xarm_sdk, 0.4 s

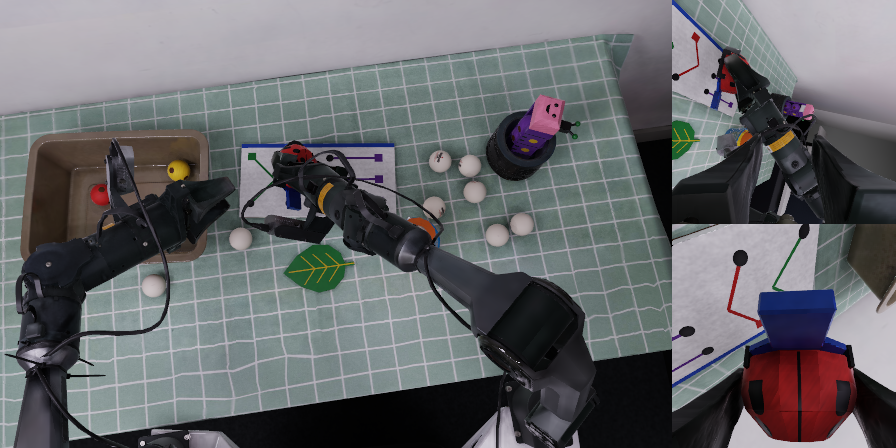R 434 29 118, 66 37 -65, 13 80 59, 70. L 350 131 284, 45 -80 -41, 23 -33 91, 39. Camera 123 6 1002, 22 -3 -97, -14 -99 0
right.set_servo_cartesian([433.8, 28.7, 117.8, 138.1, 28.8, 147.2])
right.set_gripper_position(591)
left.set_servo_cartesian([349.6, 131.2, 283.6, 114.0, 2.1, 30.3])
left.set_gripper_position(332)

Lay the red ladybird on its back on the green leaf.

right.set_servo_cartesian([406.1, 24.4, 136.9, 125.5, 12.2, 139.6])
right.set_gripper_position(501)
left.set_servo_cartesian([362.8, 81.6, 275.7, 112.0, 1.9, 27.5])
left.set_gripper_position(339)
